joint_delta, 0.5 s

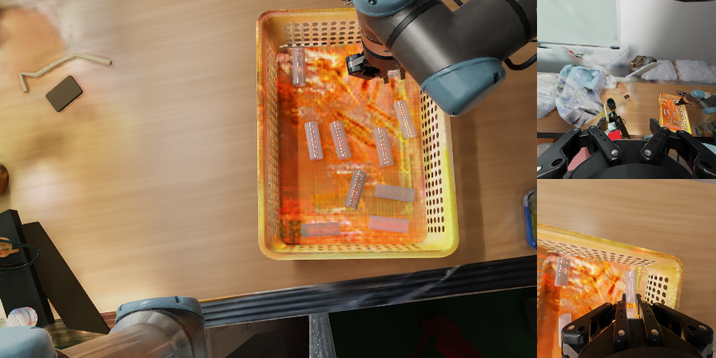R joints 117 -61 94 -120 -95 -154, 503 -2 50, -1 -10 -99, 3 -99 10, 22. L joints 0 -87 -27 -158 62 -90, 258 619 707, 47 -4 -88, 0 -100 4, 88. Camera 220 114 906, 17 12 -98, -14 -98 -15

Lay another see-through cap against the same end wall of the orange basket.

R495503498504491582478
